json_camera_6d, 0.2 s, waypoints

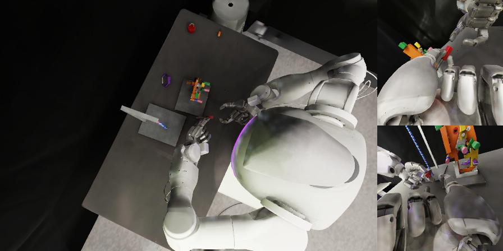R 159 -56 989, -98 5 -20, 0 -97 -24, 39, tips -55 -62 201, -52 -109 201, -29 -70 100, -9 -76 95, 8 -85 85. L 92 -36 984, 68 -73 -7, 10 -1 100, 11, tips -42 87 190, -40 104 190, -23 78 97, -4 79 90, 17 85 83. Camera 1089, 0 -9 -100
{"right": {"position": [0.159, -0.056, 0.989], "rotation": [0.203, 0.240, -0.949, 0.002, -0.970, -0.244], "gripper": 0.039, "thumb": [-0.055, -0.062, 0.201], "index": [-0.052, -0.109, 0.201], "middle": [-0.029, -0.070, 0.100], "ring": [-0.009, -0.076, 0.095], "little": [0.008, -0.085, 0.085]}, "left": {"position": [0.092, -0.036, 0.984], "rotation": [0.729, 0.681, -0.064, 0.095, -0.008, 0.995], "gripper": 0.011, "thumb": [-0.042, 0.087, 0.190], "index": [-0.040, 0.104, 0.190], "middle": [-0.023, 0.078, 0.097], "ring": [-0.004, 0.079, 0.090], "little": [0.017, 0.085, 0.083]}}

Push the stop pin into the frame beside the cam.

{"right": {"position": [0.158, -0.054, 0.989], "rotation": [0.201, 0.225, -0.953, 0.002, -0.973, -0.230], "gripper": 0.041, "thumb": [-0.055, -0.063, 0.201], "index": [-0.052, -0.109, 0.200], "middle": [-0.029, -0.070, 0.100], "ring": [-0.009, -0.076, 0.095], "little": [0.008, -0.085, 0.085]}, "left": {"position": [0.093, -0.038, 0.984], "rotation": [0.717, 0.696, -0.042, 0.080, -0.022, 0.997], "gripper": 0.000, "thumb": [-0.042, 0.087, 0.190], "index": [-0.041, 0.104, 0.190], "middle": [-0.023, 0.078, 0.097], "ring": [-0.004, 0.079, 0.090], "little": [0.017, 0.085, 0.083]}}
